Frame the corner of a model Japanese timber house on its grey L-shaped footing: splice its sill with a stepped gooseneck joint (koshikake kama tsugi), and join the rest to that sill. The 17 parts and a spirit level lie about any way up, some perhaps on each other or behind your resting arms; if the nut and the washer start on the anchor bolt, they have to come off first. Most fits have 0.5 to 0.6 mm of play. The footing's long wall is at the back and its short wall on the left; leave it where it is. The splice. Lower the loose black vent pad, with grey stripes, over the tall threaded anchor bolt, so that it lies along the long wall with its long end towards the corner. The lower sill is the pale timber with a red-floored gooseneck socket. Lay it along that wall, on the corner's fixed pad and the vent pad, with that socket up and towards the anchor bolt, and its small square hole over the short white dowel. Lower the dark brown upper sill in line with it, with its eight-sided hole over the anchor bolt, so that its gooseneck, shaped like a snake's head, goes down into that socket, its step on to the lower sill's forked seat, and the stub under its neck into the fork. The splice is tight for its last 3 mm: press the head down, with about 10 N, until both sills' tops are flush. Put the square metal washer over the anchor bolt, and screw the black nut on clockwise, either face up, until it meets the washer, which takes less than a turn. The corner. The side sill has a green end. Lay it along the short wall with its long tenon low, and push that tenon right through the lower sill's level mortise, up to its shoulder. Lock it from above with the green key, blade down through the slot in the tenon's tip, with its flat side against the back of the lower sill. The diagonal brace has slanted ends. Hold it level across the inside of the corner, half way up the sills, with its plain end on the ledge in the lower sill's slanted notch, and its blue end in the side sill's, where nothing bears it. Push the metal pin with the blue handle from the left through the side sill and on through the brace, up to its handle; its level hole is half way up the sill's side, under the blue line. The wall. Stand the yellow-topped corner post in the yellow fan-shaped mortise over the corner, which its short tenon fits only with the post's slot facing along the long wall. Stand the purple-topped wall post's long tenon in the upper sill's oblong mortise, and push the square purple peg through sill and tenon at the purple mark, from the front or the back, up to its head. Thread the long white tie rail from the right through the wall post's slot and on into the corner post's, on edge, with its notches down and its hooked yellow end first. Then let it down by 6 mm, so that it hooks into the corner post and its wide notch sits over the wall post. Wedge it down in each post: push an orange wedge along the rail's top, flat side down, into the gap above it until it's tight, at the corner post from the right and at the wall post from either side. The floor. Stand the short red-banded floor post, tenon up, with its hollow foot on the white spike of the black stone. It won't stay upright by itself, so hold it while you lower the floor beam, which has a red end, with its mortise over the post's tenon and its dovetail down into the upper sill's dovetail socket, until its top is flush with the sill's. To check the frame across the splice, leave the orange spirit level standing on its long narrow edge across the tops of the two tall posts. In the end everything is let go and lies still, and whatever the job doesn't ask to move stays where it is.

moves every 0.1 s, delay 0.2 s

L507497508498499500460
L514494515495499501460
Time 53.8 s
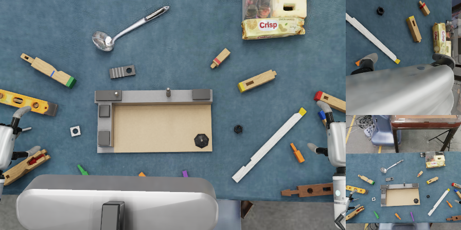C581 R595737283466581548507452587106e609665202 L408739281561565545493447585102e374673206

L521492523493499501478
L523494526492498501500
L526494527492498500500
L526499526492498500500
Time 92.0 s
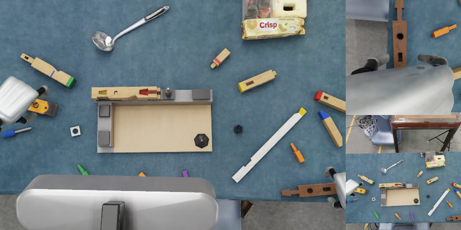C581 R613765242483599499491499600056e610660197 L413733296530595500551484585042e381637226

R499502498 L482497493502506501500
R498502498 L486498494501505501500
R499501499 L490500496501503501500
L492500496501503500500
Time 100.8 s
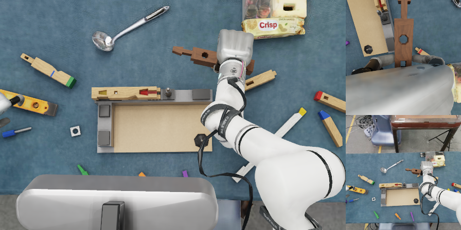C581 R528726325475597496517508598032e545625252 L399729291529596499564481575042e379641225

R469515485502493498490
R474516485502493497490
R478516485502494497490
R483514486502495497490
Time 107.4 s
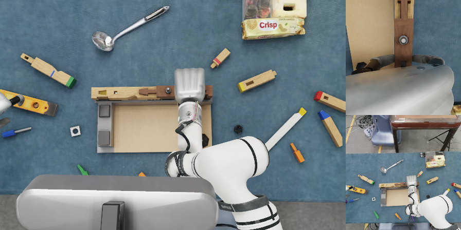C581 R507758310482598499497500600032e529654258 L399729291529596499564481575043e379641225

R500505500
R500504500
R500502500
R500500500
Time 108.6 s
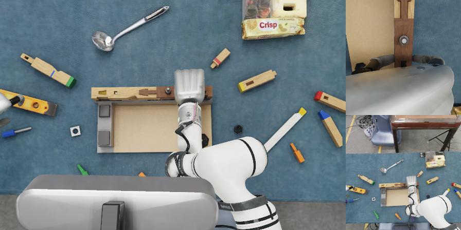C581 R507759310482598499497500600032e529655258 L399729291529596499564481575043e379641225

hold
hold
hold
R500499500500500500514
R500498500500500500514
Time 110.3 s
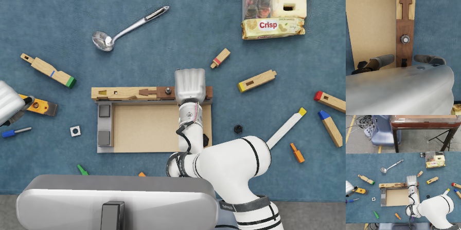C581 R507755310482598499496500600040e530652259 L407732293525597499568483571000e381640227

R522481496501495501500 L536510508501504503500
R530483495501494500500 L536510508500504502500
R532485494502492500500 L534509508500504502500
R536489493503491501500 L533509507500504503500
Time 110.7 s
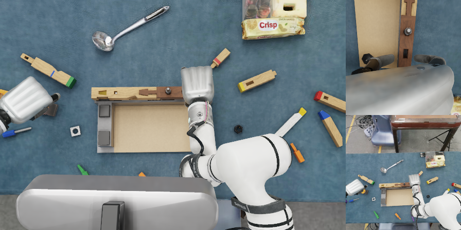C581 R513746308481598499490499599040e539644259 L423737297520598499574486566000e384641232

R539491492502491501500 L533509506500504502500
R528494494501494500500 L524506505500503501500
R528493495502494500500 L523507505500503502500
R531492492502491501500 L527508507501504503500
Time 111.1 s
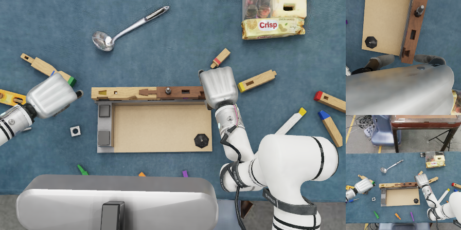C581 R525743306479598500479496598040e553640258 L433740299517599499577488562000e386643237

R541491492502492501500 L535509506500505502500
R528494494501494500500 L524507504500503501500
R529494495502494500500 L523506504500503502500
R532492493502491501500 L527509506500503503500
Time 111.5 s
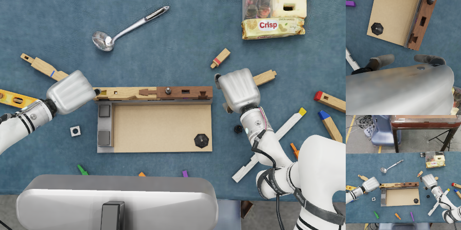C581 R538740303478597499467493594040e569638254 L445743302513599499581490557000e390646242

R542492492502491499500 L535508507500504502500
R530494495502494499500 L523507504500503501500
R530494495502494499500 L522506506501503502500
R532491493503491501500 L526509507501503503500
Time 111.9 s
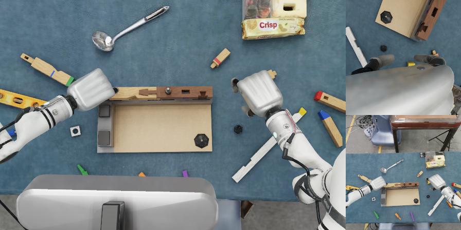C581 R547737300476597499458490590040e578636248 L454746304510599498584492554000e394649246

R541490493504491500500 L535508507500504502500
R530494495502493499500 L523507505500503502500
R529494496502493499500 L522506505501503502500
R529492495503492500500 L523508506500503503500
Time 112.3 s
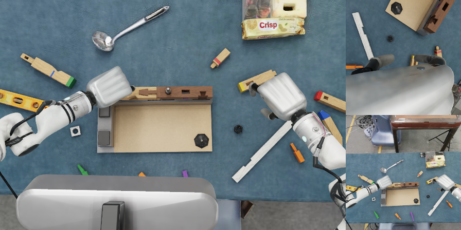C581 R559734297473596498448487585040e586637243 L464749307507600499587495550000e399653250

R532494494503493499500 L526506505500503502500
R523495494502494500500 L520505505500503502500
R516499494501495500500 L514505503
R512500495500496500500 L511504503501502501500
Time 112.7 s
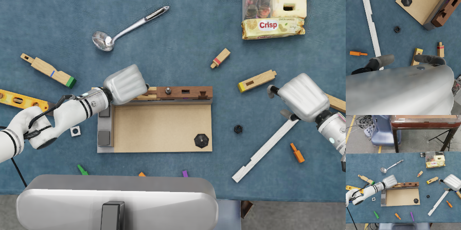C581 R570731296473596499441484579040e590639240 L473752309503600499589497546000e405656254

R510500496500496500500 L509504501
R509500496500497500500 L509502502500501501500
R507501496500498500500 L507501502
R506501496500498500500 L506501502
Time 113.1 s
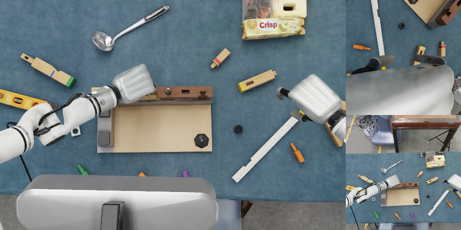C581 R575729295473596499436483575040e592642239 L477753310502600500590498544000e409658255

R506501497500497500500 L506502501500501501500
R506501497 L507502501
R504502497500498501500 L505501501
R501502497 L502501500
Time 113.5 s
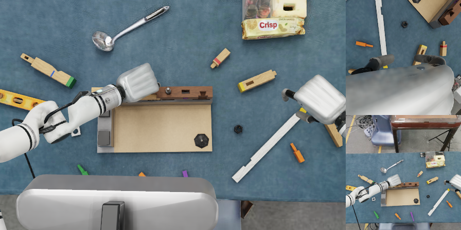C581 R579729294473596499434483573040e594644238 L480754311501600500590499543000e411658256

R500503498
R498502499
R498502499
R498502499
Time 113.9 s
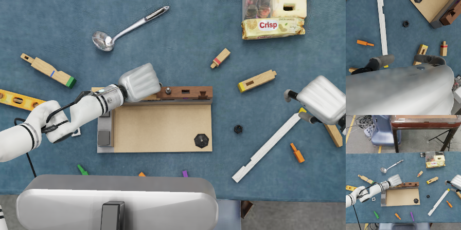C581 R579729294473596499434482573040e594645238 L481754311501600500590499543000e412658257

R498502499
R498502499
hold
hold
L500502500
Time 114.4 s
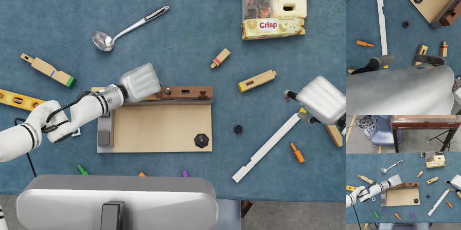C581 R579729294472596498433482572040e594645238 L481754311501600499590499543000e412658257

L500504500
L500506500
L499507500
L499507499
L498506499
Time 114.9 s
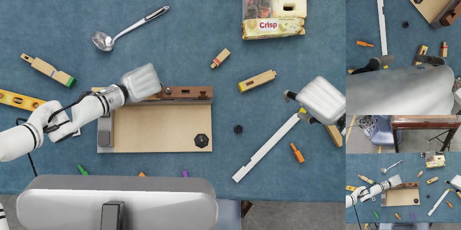C581 R579729294472596498433482572040e594645238 L481756311501600500590499543000e412660257

L498505500
L498506499
L498508498
L497509497
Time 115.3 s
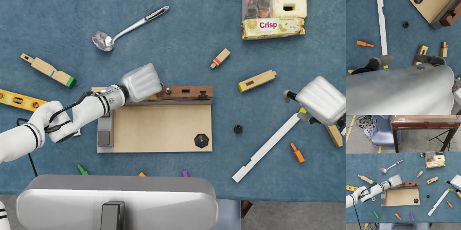C581 R579729294472596498433482572040e594645238 L481757312502600500590498543000e413661257

L496510496
L496510496
L496511495
L500500500500500500500
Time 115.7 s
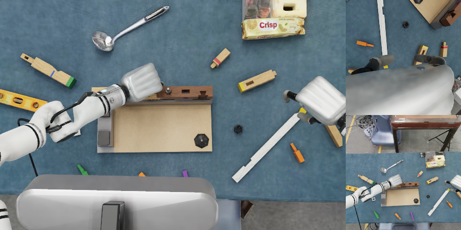C581 R579729294472596498433482572040e594645238 L482757313503600501590497543000e413662257

L500500500
L499500499
hold
L499494499
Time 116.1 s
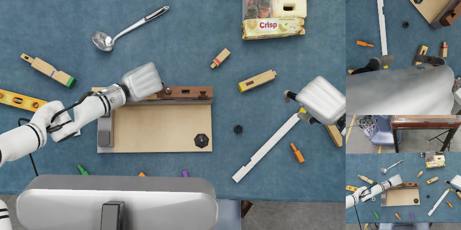C581 R579729294472596498433482572040e594645238 L482757313503600501590497543000e413662257

L499487499
L499482501
L499482501
L499489500
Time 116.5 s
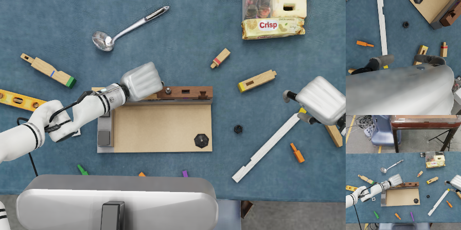C581 R579729294472596498433482572040e594645238 L482754313503600501590497543000e413660257

L500496500
hold
hold
hold
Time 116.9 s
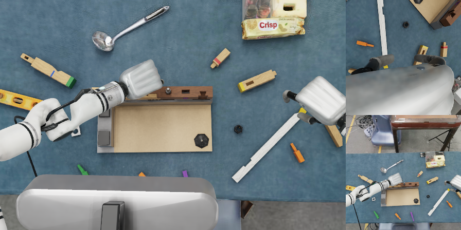C581 R579729294472596498433482572040e594645238 L482751313503600501590497543000e411657257

L494497498500497499540
L489494495499493498540
L479490490496486496528
L474487487496482494508
L469489487496479494505
L467492487496479495500
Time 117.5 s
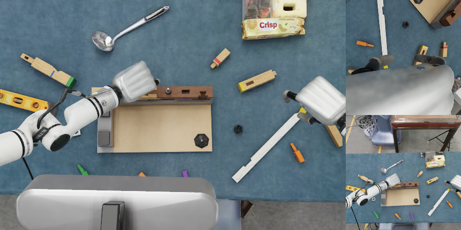C581 R579729293472596498433482572040e594645238 L476747309506600501583494556035e406654254

L469496487497480495500
L468500487497480495500
L467505486497480495500
L467506487497480495500
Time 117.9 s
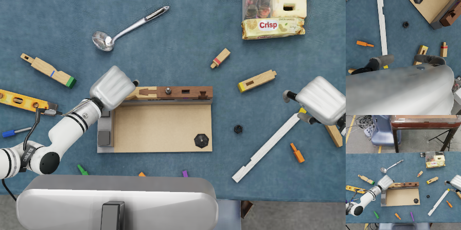C581 R579729293472596498433482572040e594645238 L464745304514599499563492577036e403649252

L468508486497480495500
L469510485497481496500
L469512485497481496500
L468514485497480495500
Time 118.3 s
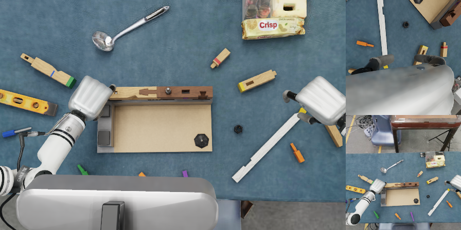C581 R579729293472596498433482572040e594645238 L451748298521598500539492592036e398653249

L468516484497480495500
L469517485497481495500
L482510491498488497500
L483513491498489497500
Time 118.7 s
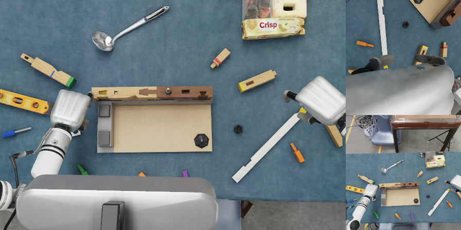C581 R579729293472596498433482572040e594645238 L440753293526596503516493598036e394660246

L480518490498486496500
L480517490498488497500
L484515493499490498500
L485515494499491498500
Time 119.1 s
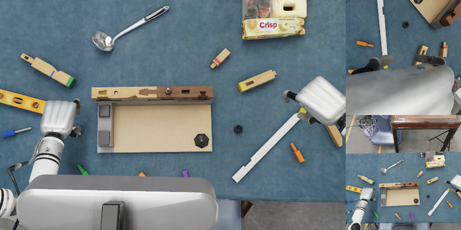C581 R579729293472596498433482572040e594645238 L431759289531595505496496600036e391667243

L486515494499491498500
L488512495499493499500
L491510496499494499500
L494506498500496499500
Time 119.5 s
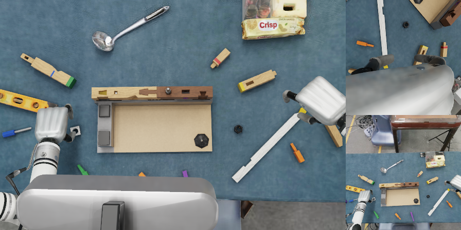C581 R579729293472596498433482572040e594645238 L427765287532594507485498599036e390672240

L495505498500497499500
L495505498500497499500
L494506498499497499500
L496504498
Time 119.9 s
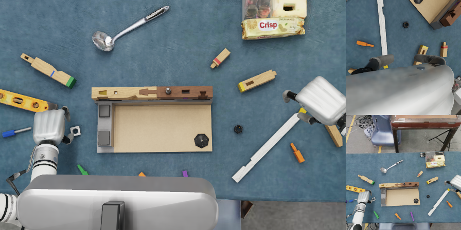C581 R579729293472596498433482572040e594645238 L425767286533594508481498598036e390674239

L496504498500498499500
L495504498500497499500
L496503498
L497502499
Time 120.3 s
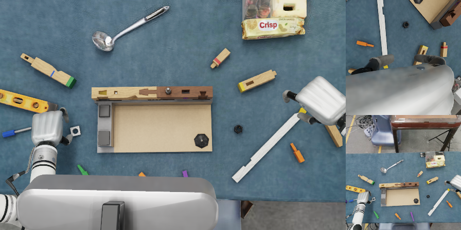C581 R579729293472596498433482572041e594645238 L423769285534594508478499598036e389675238

L498501500
hold
hold
hold
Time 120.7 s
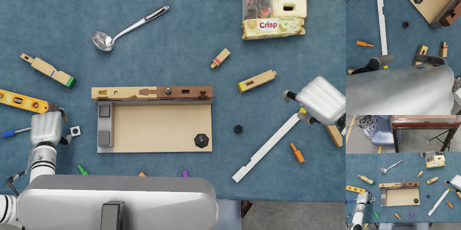C581 R579729293472596498433482572041e594645238 L422769285534594508477499597036e390676238

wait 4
L500509500
L501517500500499500500
L503519499
L503510499
L501508500
L501509500
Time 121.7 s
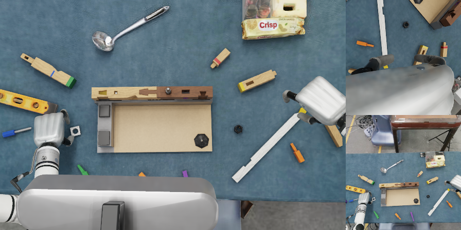C581 R579729293472596498433482572041e594645238 L423775285534594509476499597036e391681237

L502509499
L502508500
L501508500
L502508499
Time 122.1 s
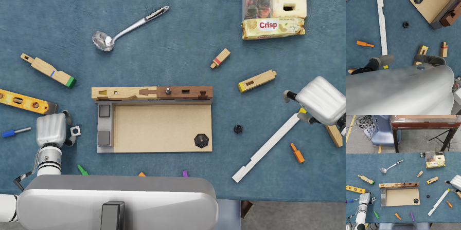C581 R579729293472596498433482572041e594645238 L423778285534594509476499597036e392683237

L502505499
L501503500500500500495
L501502500500500500495
L501502500500500500491
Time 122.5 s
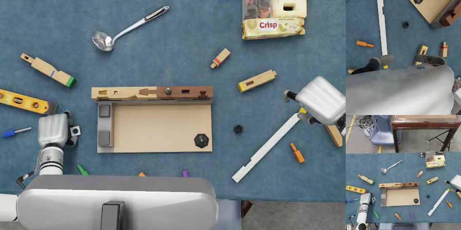C581 R579729293472596498433482572041e594645238 L423780285534594509476499597036e393685237

L501502499500500500492
L501502499499500500471
L500501499499500500475
L500501500499500500478
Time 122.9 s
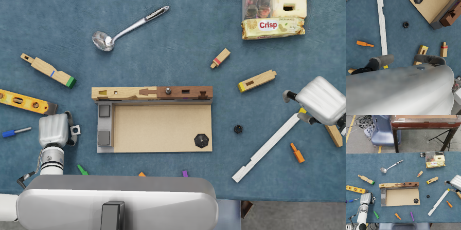C581 R579729293472596498433482572041e594645238 L424781285533594509476499597028e393685236

L501501499499500500478
L501501499500500500478
hold
hold
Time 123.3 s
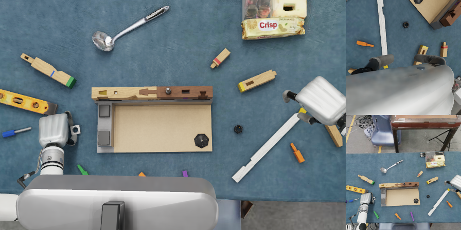C581 R579729293472596498433482572041e594645238 L424781285533594510476499597027e393685237

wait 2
L500493499
L500486499
L502473505501501499490
L506464510503502499490
L518461519506506496490
L528462524508508493490
